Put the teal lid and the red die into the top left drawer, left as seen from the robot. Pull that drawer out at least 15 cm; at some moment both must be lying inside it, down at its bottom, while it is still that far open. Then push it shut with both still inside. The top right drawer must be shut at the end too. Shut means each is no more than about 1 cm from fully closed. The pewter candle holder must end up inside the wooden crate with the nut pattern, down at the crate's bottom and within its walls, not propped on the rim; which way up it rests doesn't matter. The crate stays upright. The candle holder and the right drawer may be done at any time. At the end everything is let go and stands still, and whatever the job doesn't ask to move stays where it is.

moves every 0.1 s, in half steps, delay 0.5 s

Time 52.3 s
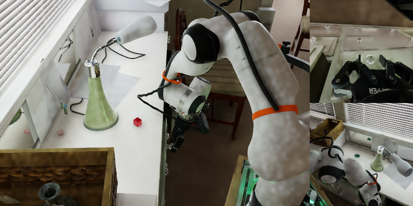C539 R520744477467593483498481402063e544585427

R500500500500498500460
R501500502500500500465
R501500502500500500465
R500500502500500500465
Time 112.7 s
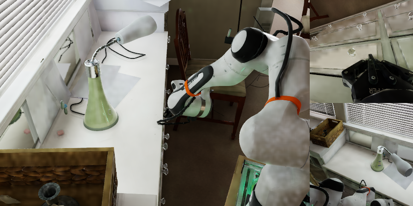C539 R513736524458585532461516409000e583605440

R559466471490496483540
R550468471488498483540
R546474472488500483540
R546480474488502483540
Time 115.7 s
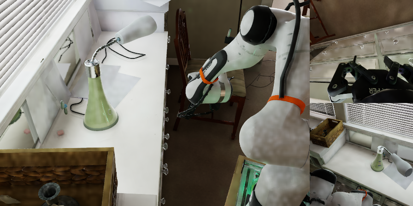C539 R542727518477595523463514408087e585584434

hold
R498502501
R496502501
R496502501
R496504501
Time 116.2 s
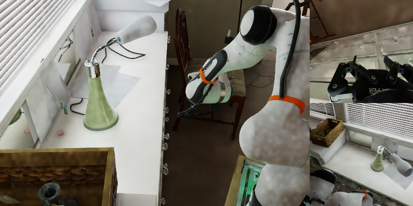C539 R542727518477595523464514408087e585584434

R498504501
hold
hold
hold
R499500504
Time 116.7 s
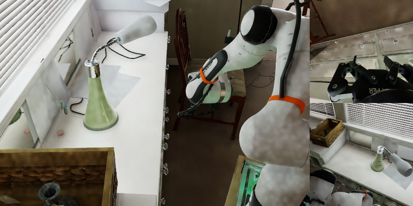C539 R542727518477595523464514408087e585584434

R499500504
hold
hold
hold
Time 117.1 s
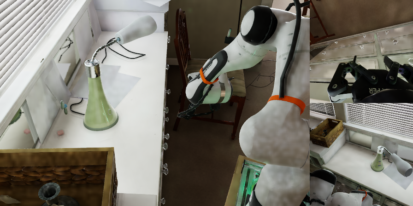C539 R542728518477595523464514408087e585585434

hold
hold
hold
hold
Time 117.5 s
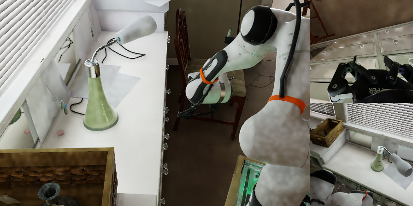C539 R542728518477594523464514408087e585585434

hold
hold
hold
hold
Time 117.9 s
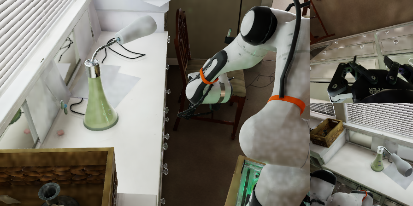C539 R542728519477594523464514408087e585585434

done
